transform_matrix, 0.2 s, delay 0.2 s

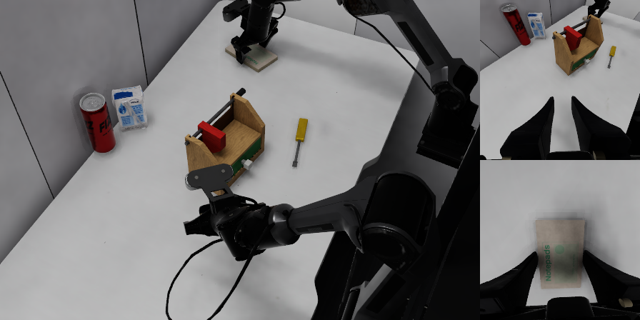R 525 -362 16, 20 -6 -98, -29 -96 0, 75. L 307 205 142, 49 -51 -71, -72 -69 1, 29. Camera -14 731 1023, 30 -57 -77, -89 -46 0
right matrix: 0.936 -0.291 0.199 0.525 -0.283 -0.957 -0.064 -0.362 0.209 0.004 -0.978 0.016; gripper: 0.075
left matrix: 0.494 -0.720 0.488 0.307 -0.505 -0.694 -0.513 0.205 0.708 0.007 -0.707 0.142; gripper: 0.029

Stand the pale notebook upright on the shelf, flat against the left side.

right matrix: 0.937 -0.282 0.205 0.522 -0.276 -0.959 -0.059 -0.358 0.214 -0.001 -0.977 0.033; gripper: 0.061
left matrix: 0.495 -0.719 0.487 0.307 -0.505 -0.695 -0.512 0.206 0.707 0.008 -0.707 0.142; gripper: 0.034
